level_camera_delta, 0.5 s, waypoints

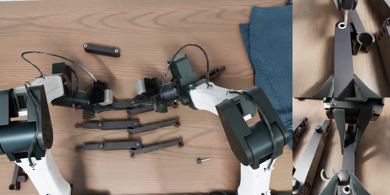R -50 840 288, -91 40 -12, -13 -2 99, 13. L -132 882 289, 81 59 3, 4 -1 -100, 19. Camera 907, -2 94 34, 100 2 0

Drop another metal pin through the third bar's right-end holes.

R501499504501501500496 L500500500500500500492
